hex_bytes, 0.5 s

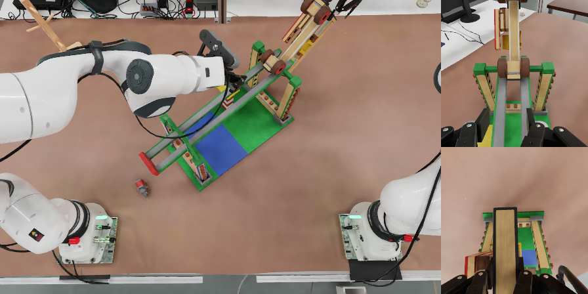R 344 662 719, -38 87 -31, 62 -1 -78, 32. L 43 662 487, 60 64 47, 61 0 -79, 50. Camera 1036, -1 94 35, 100 1 0

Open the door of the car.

90A7FC9CC7FF54D7FDFED8008008008008008006CF
